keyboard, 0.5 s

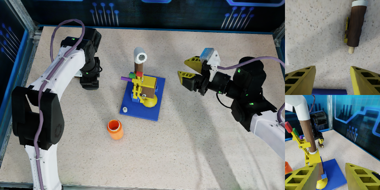R 132 574 359, -83 17 53, 54 0 84, 39. L -190 760 428, -5 99 14, -5 -14 99, 52. Camera 826, 1 90 43, 100 -1 0

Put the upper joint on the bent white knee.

R> x1 L> a27 r4 w17 i2 q1 j6 x1
